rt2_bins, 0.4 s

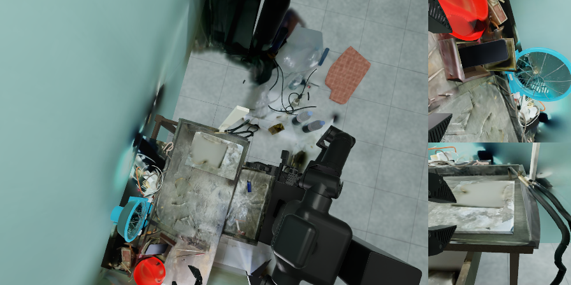R 238 -211 83, 83 10 -55, -54 -6 -84, 34. L 379 444 168, 76 -32 -57, -39 -92 1, 108. Camera 430 -144 1383, 3 -8 -100, -92 -38 0

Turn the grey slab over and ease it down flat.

1 128 128 128 128 128 128 175 128 128 128 128 128 128 0
